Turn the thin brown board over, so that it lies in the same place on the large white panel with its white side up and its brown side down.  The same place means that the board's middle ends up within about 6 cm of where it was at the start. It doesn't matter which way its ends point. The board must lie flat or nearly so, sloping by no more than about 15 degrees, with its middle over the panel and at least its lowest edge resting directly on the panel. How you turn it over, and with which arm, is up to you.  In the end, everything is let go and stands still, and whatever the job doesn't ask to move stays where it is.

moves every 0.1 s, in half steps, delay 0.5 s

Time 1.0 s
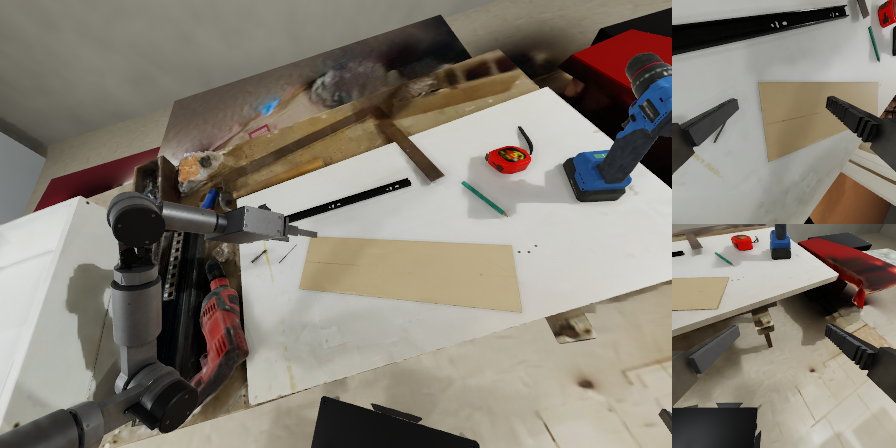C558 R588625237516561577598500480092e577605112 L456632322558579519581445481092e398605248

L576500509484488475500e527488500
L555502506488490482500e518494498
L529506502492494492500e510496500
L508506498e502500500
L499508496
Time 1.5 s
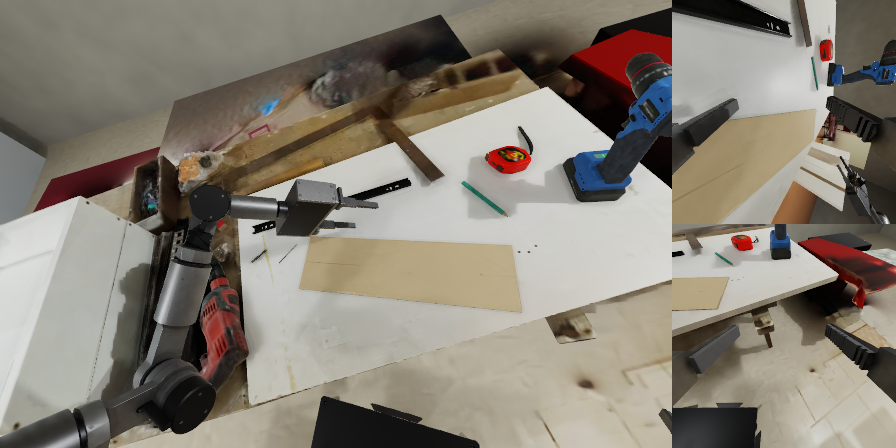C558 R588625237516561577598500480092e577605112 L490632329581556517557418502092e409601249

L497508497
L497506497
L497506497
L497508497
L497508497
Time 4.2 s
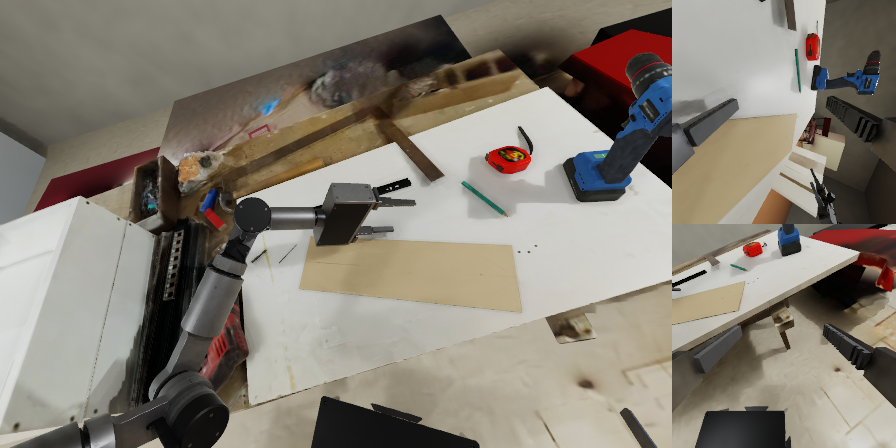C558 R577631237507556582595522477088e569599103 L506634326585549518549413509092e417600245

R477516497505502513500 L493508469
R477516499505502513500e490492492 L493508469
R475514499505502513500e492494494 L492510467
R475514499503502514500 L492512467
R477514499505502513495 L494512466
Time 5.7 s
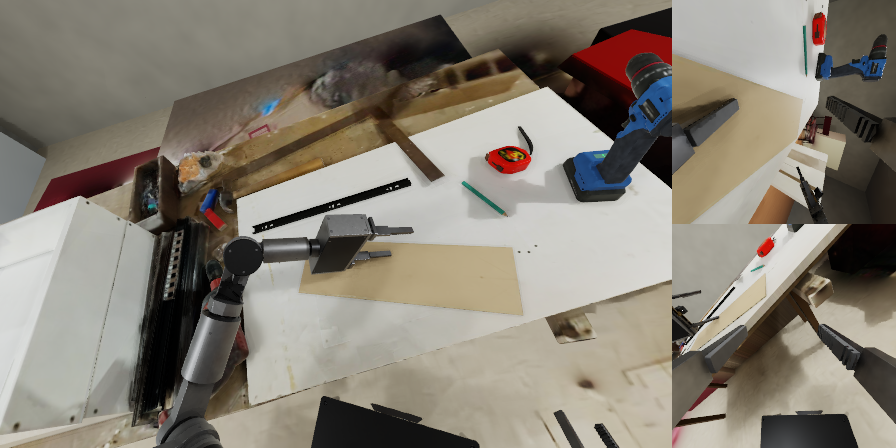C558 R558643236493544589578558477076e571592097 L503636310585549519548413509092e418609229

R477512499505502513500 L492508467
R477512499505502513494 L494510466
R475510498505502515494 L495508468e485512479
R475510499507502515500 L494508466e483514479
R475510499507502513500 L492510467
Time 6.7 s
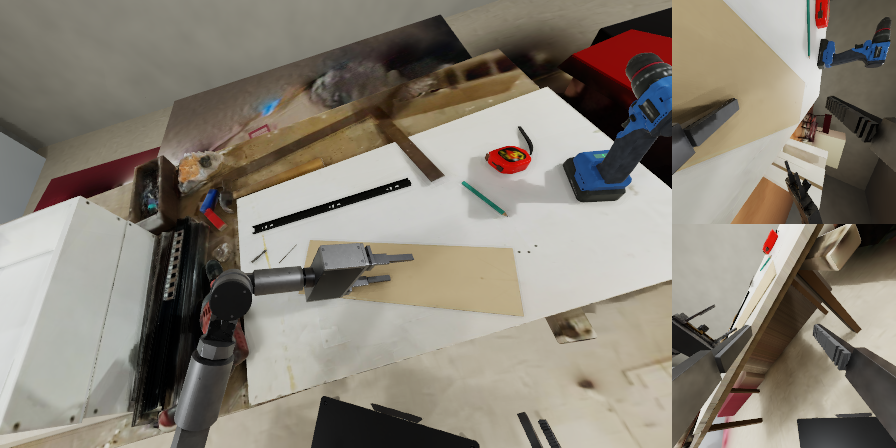C558 R544649235487532594559579481066e581597102 L500636296585549519548413509092e417614215

R473506500507502515500 L494510466e483510479
R477504499505502511500 L495510468e480510482
R479504499505502511500 L495508470
R482504500504502509500 L497508476
R480494501504502509500 L497496486
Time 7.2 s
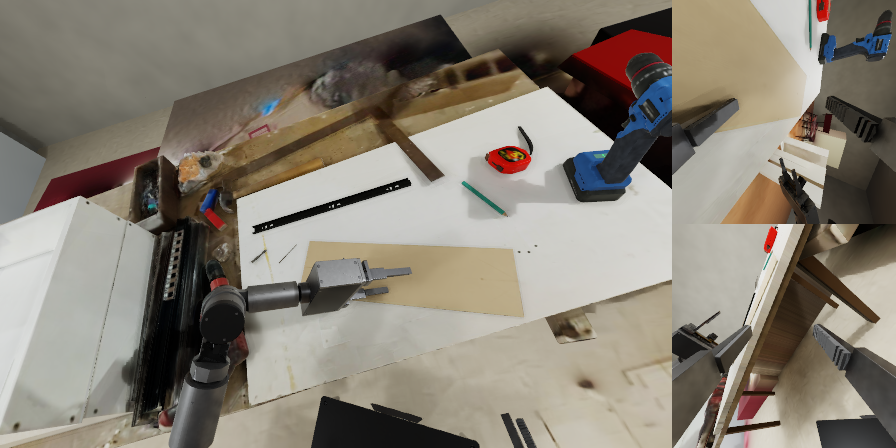C558 R537652235486525596546587484066e583600106 L499636290585549520548413509092e416615209

R477486499505502513500 L498484492
R477484497505502513500 L499480496
R477484499505502513500 L502478498
R475484499505502513500 L502478498
R477486499505502513500 L500480498e491502516
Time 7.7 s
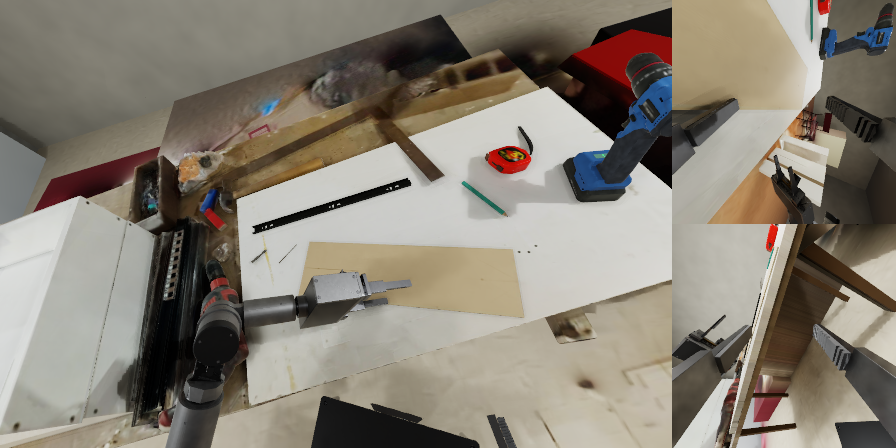C558 R532652234486520597536592486066e582603109 L498636285585549519548413510092e414616205

R487492499504502507500 L499492496e486504511
R496498501 L499504494
L501506494
L501506494
L499508494
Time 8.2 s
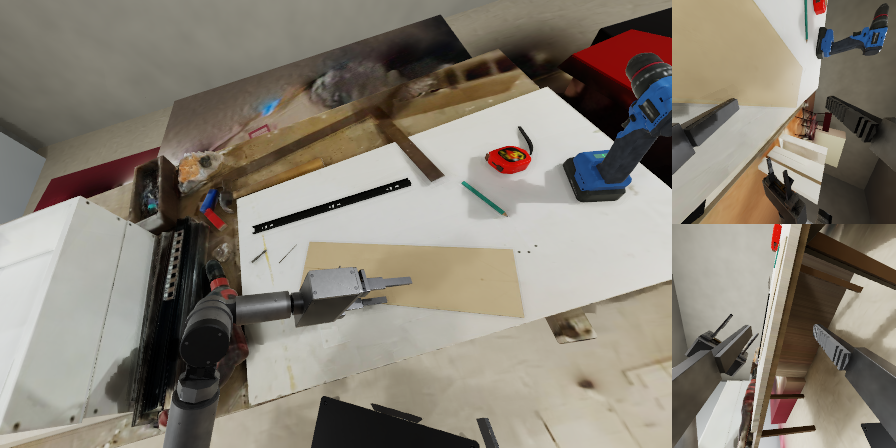C558 R526648234486513598524597490066e580605110 L499629285585549519548413510092e416616207

L499508494
L499506494
L500506492
L500506492
L499508494
L499506494
L499506494
L501508494
L508506498500504500500e492502510
L527504508502510498500e482502537
L543504527503514497500e471500570
L548508547504514499500e461492599
L538514569500510500500e451480618
L517518593498502502500e448466625
L493518612497494505500e447456619
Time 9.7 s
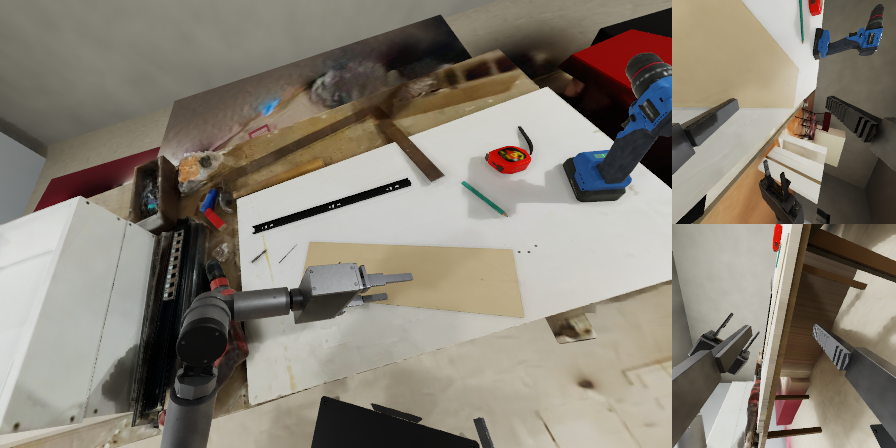C558 R525648234486513598523597491066e579605111 L501628287586548517548413508092e413615214

L474516619497490505500e452450603
L464508605497488503500e460454579
L472504566496490501500e475472543
L485506524e489490517
L494508501
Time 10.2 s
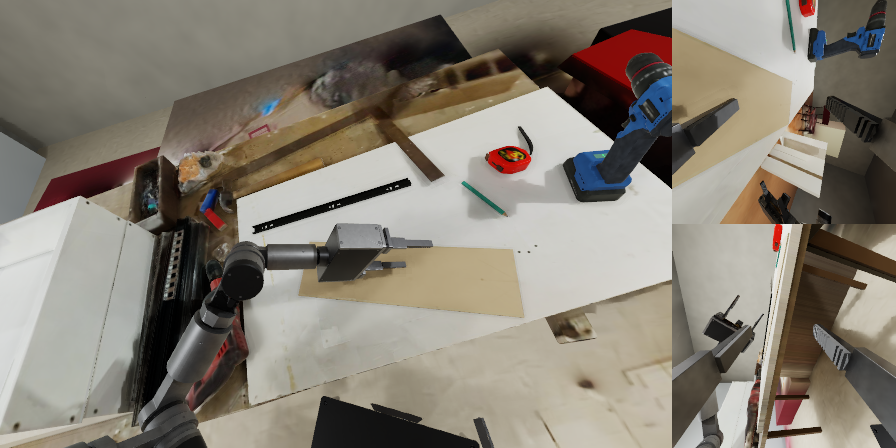C558 R525648234486513598523597491066e579605111 L509630308587548513548412505092e403610239

L497510497
L497510497
L495510495
L495510495
L497508497
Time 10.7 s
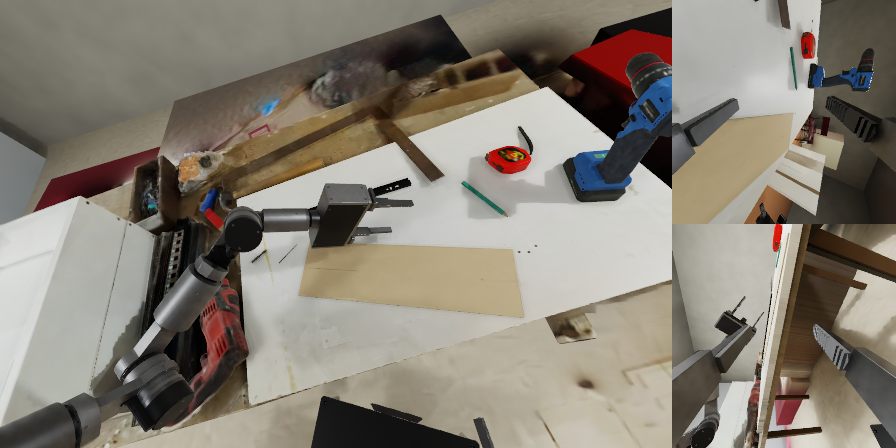C558 R525648234486513598523597491066e579605111 L505630324585548519548413509092e397603253

L497508497
L495508497
L495510497
L495510495
L497510495
L497510497
L495510497
R489500498501500504520 L497518495
R477500499504502507520 L498528492
R473502498504502509500 L498530492
R473502498504502509493 L499530494
R473502498504502509486 L497528495
R471500498504502509490 L495526495
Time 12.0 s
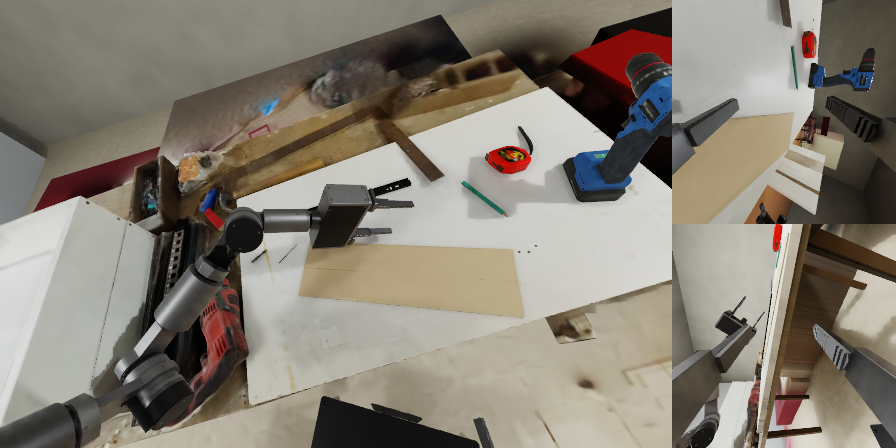C558 R524648234486512598522597491080e577606112 L505631323585549519548413509092e397603252

R473500500502502510490 L495522497
R473502500502502510493 L497520497
R471502498504502509500 L495516485
R471502498504502509500 L492510473
R473502500504502509500 L491512469
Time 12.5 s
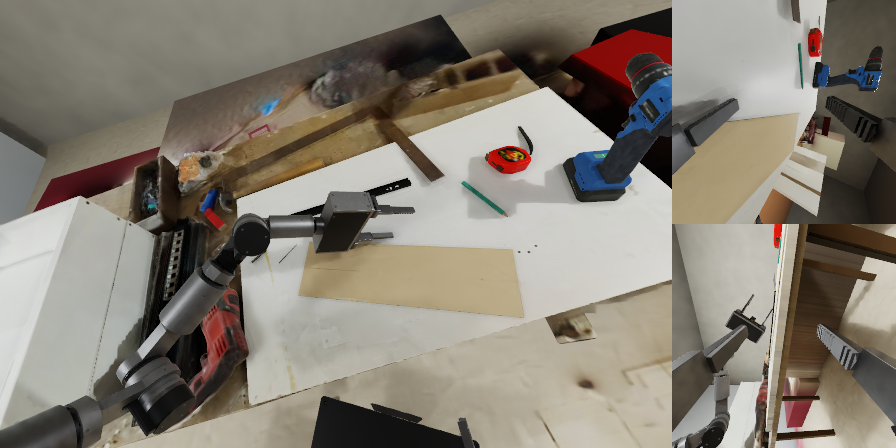C558 R517648233487507599514599495072e573609114 L505636323585549518548413509092e397604251

R473502498504502509500 L491512471
R473502498504502509500 L491514469
R471500500504502509500 L491514469
R475500499 L491512467
R479502499 L492512467
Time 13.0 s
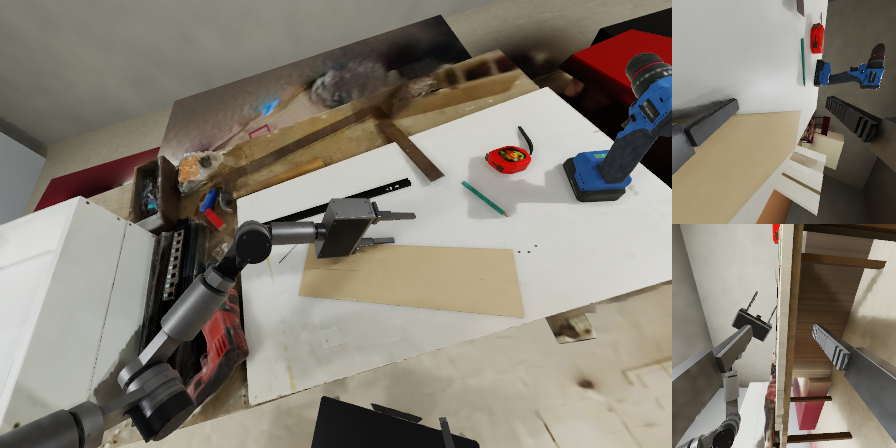C558 R510649233489503599505600497065e567611117 L505637319586548519547412509092e396606248

R485502499 L493514469
R492502500 L491512471
R498504498 L491512467
L493512469
R500502500 L493512469
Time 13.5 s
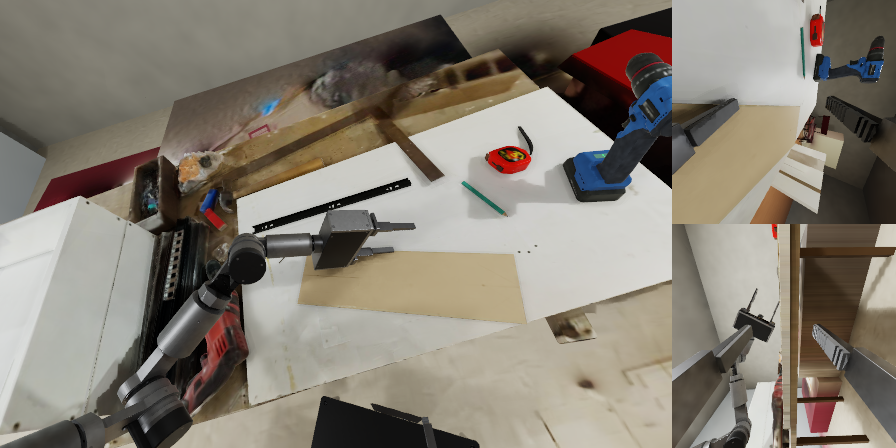C558 R503650232490500599499600500065e561613120 L504636312586547519547412509092e394610243

R500502500 L492512467
R500502500 L491512469
R500502500 L491512471
R500504500 L492512467
L493512469
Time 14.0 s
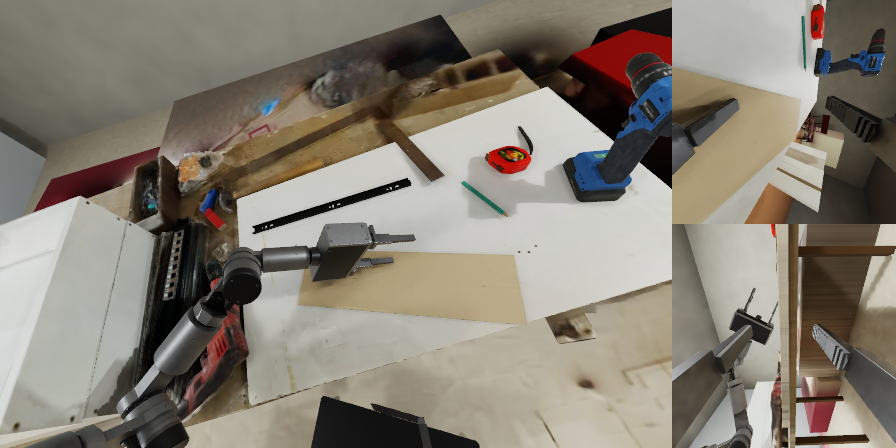C558 R502650232490500599499600500065e560613120 L503636306586547519547412509092e392613238

L493512469
R500502500 L492510467
L493512469
R500502500 L493512469
R500502500 L492512467
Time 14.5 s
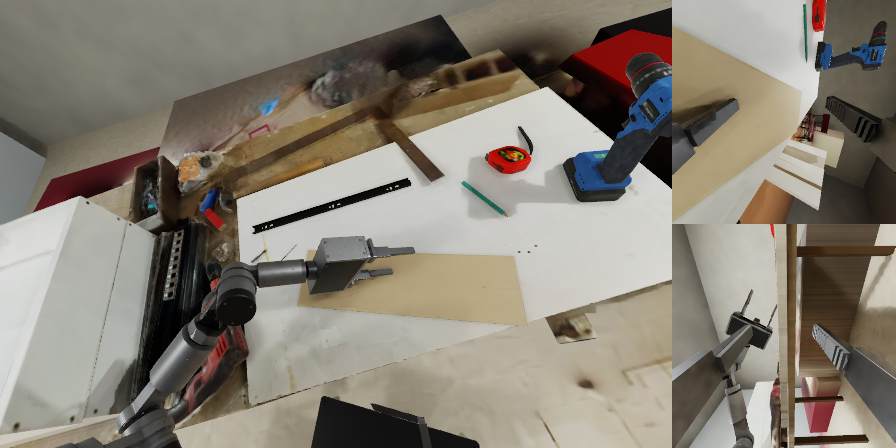C558 R502651232490500599499600500065e560613121 L502636300586547519546412509092e391616233

R500502500 L493512469
L492512467
R500502500 L492512465
L492512467
L493514469
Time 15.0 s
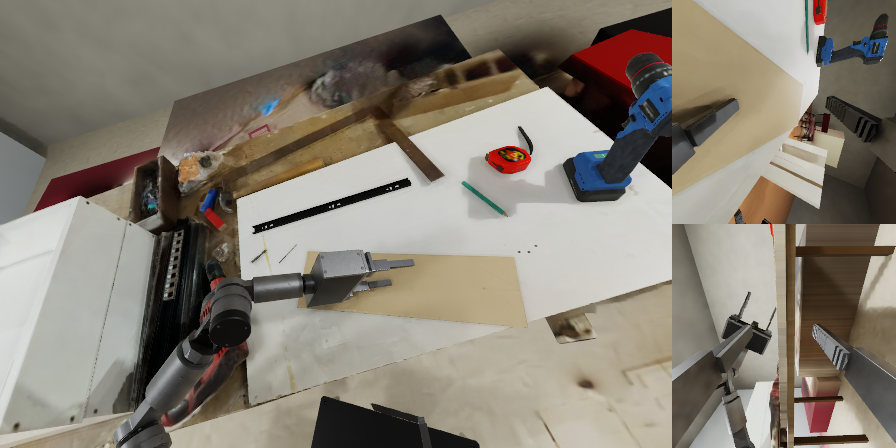C558 R503652232490500599499600500065e559613121 L501636294586547520547412508091e389618227

R500502500 L493512471
L493512471
L495512477
R498494500 L497500486
R500486500 L498490492
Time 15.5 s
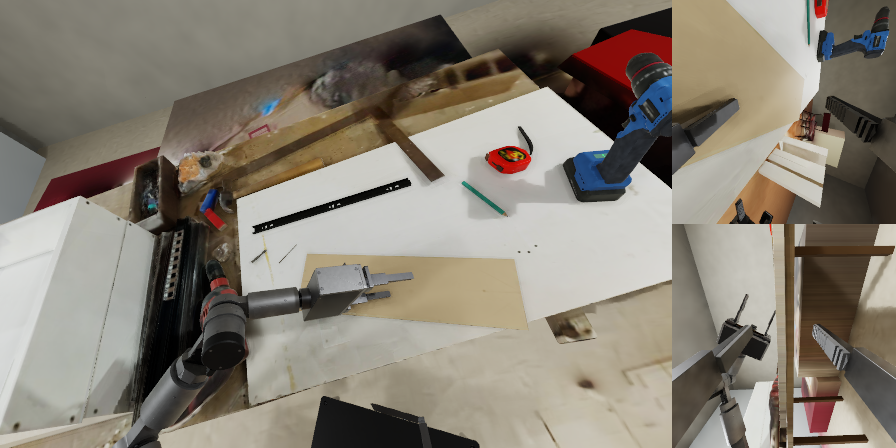C558 R503652232490500599499600500065e559613121 L500636288586547520547412508091e388620222

R500484500 L499484496
R500486500 L497482497
R500486500 L498480498
R500488500 L500482498
R500492500 L499492496
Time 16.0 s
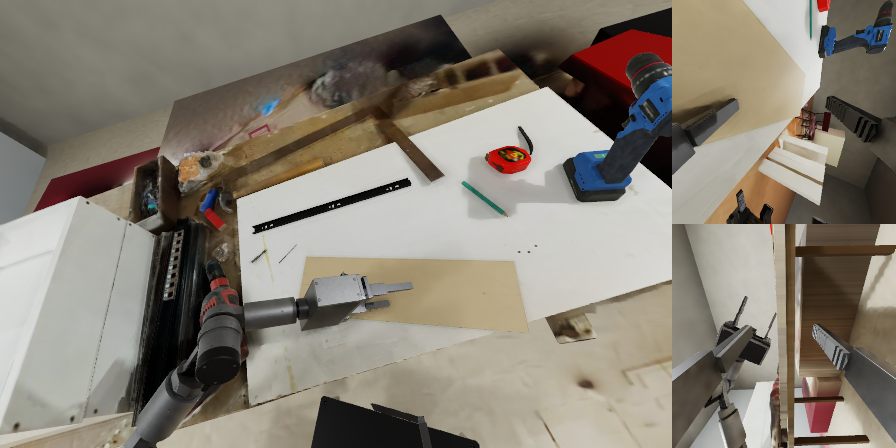C558 R502650233490499599498600500065e559613121 L499636284585549518548413510092e388621220

L497506495
L498508492
L498508492
L497510495
L497510495
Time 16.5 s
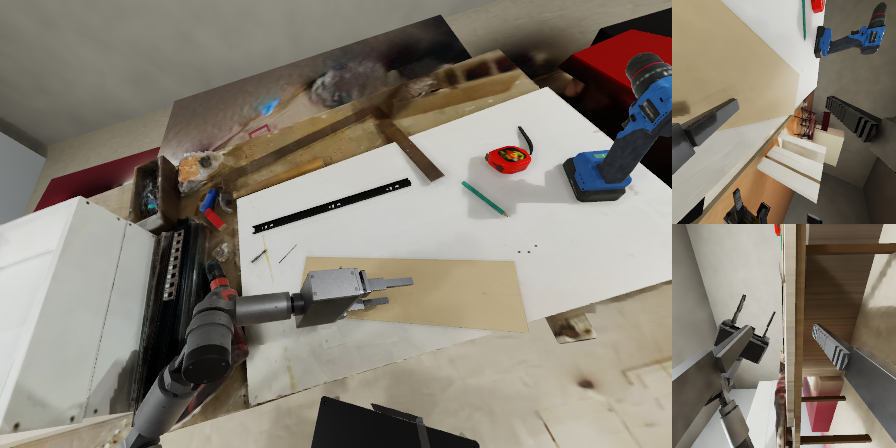C558 R502647233490499599499600501065e560612119 L499629285585549518548413510092e389620222

L499508494
L499508494
L499508494
L499510494
L496510493
L496508493
L499508494
L501514506498502502500e498498511
L506524536501504504500e503488538
L511528573501504504500e509476568
L509522601e513464585
L503508614e514456589
L500498600498498498500e511458577
L497494566e505470548
L495502524e500488518
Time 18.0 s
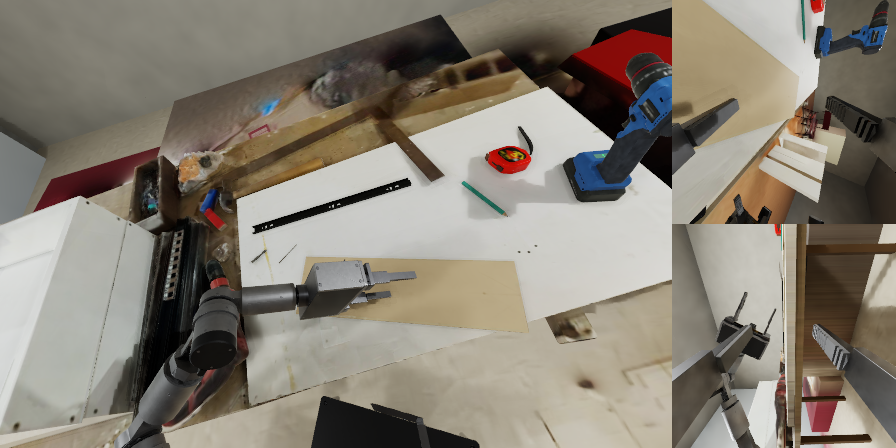C558 R502647232490499599499600500065e560612119 L501632292585550517549413508092e391617229

L496506501
L497508497
L497508497
L497510495
L497510495
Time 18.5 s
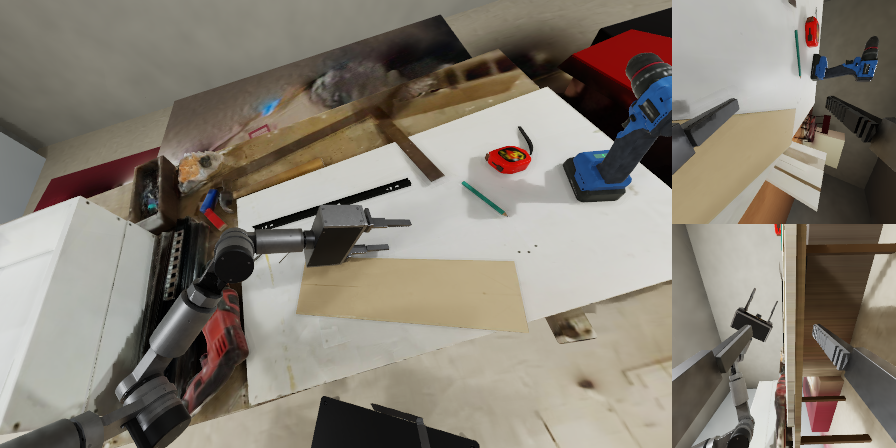C558 R502647232490499599499600500065e560612119 L502631314585549518548413508092e394609245

L497510495
L495510497
L495508497
L497508495
L497510495
L497510497
L497508497
L495508495
L495510495
L497510497
L497516497
L497520497
L497522497
L497520497
L497520495
L497520495
L497518495
L497516497
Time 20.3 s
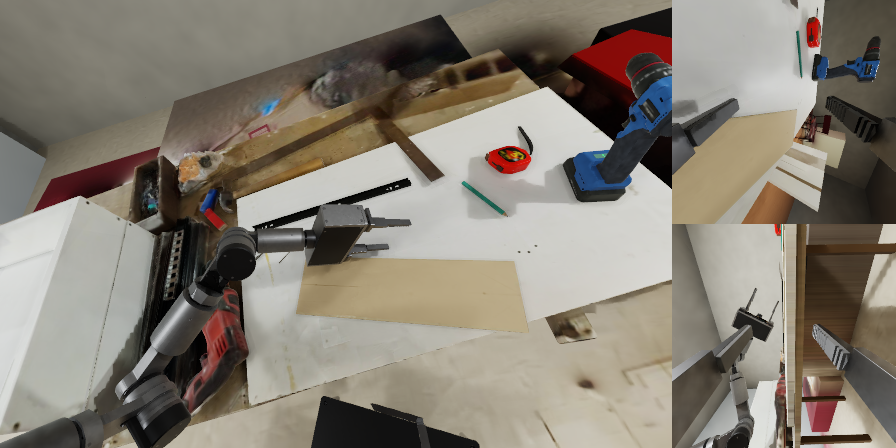C558 R502647232490499599499600500065e560612119 L502633314585549518548413508092e394609245

L497516497
L497514495
L497514495
L497514497
L497514495
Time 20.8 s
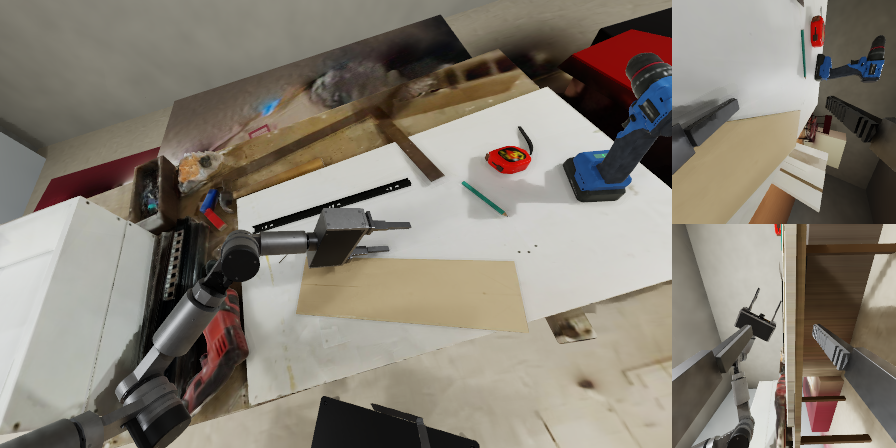C558 R502647232490499599499600500065e560612119 L502635314585549518548413508092e394609245

L495514495
L495514497
L497514497
L497514495
L495514495
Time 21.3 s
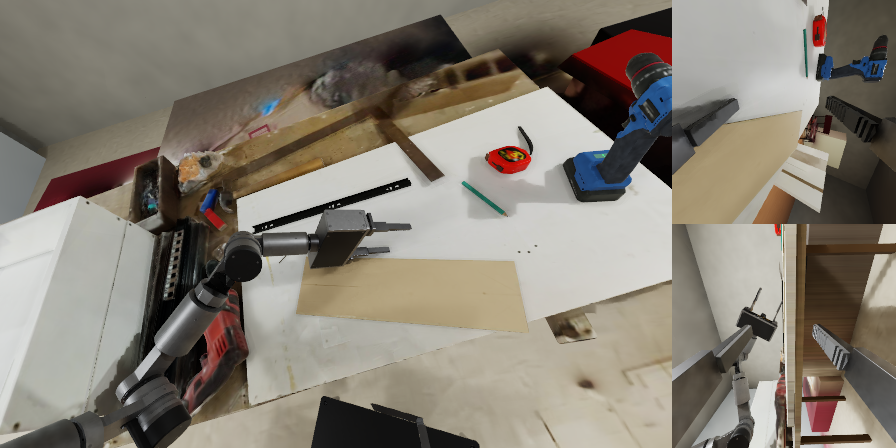C558 R502647232490499599499600500065e560612119 L502637314585549518548413508092e394609245

L495514495
L495516495
L497516495
L497514495
L495512495
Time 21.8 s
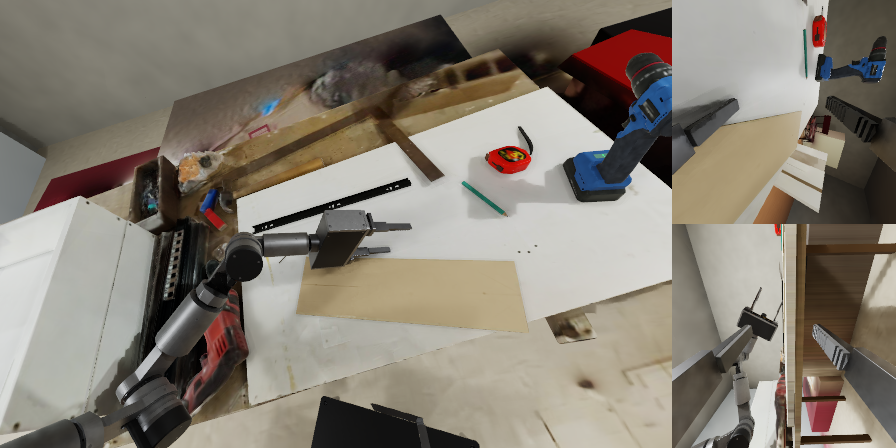C558 R502647232490499599499600500065e560612119 L502637315586548518547412509092e394609245

L495512495
L497512495
L496512493
L494512493
L495514495
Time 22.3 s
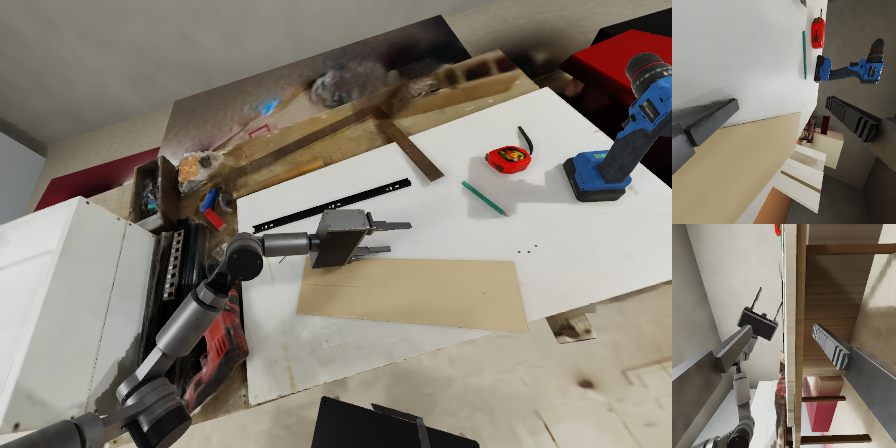C558 R502647232490499599499600500065e560612119 L503637315586547519547412509091e394609244

L495512495
L495512495
L497514495
L496512493
L494512493
L495512495
L495512495
L494512493
L495512487
L494512481
L493514479
L493514479
L495512479
L495512477
L493514477
L493514477
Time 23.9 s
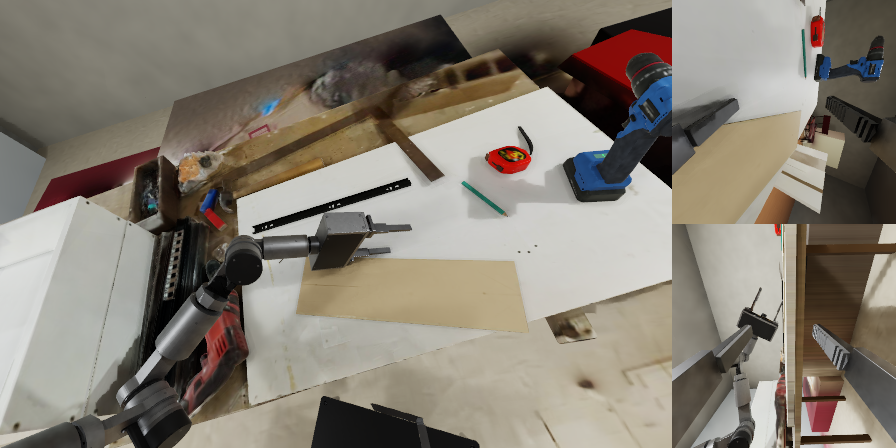C558 R502647232490499599499600500065e560612119 L502637314586547519547412507091e393610243

L495514477
L495514477
L493514477
L493512477
L495514477
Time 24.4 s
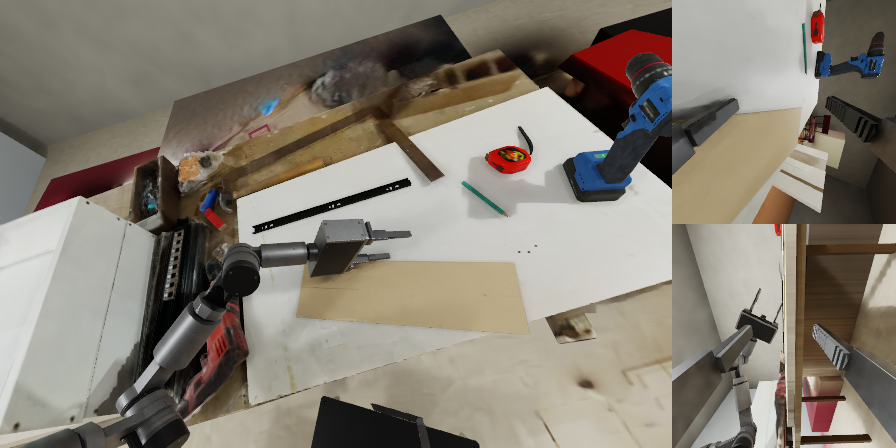C558 R502647232490499599499600500065e560612119 L502637310586547519547412507091e392612240

L495514477
L495514477
L495514477
L493514477
L493514477
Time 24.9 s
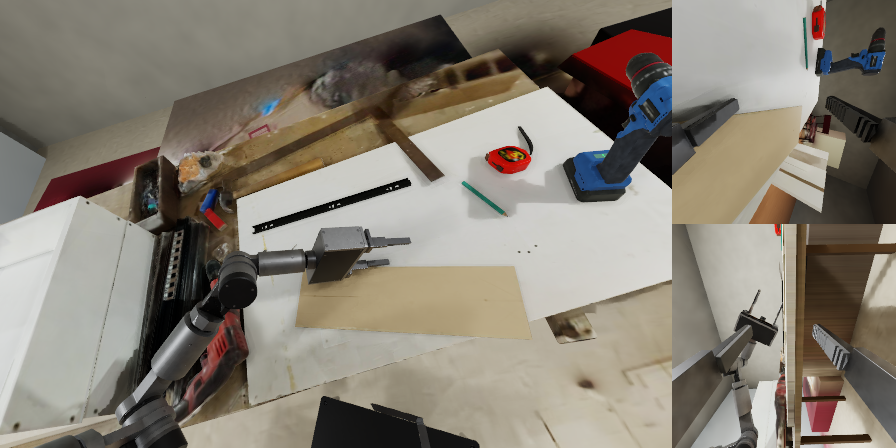C558 R502647232490499599499600500065e560612119 L501637306586547520547412507091e391614236

L495512477
L495514477
L495514477
L495512477
L494514475
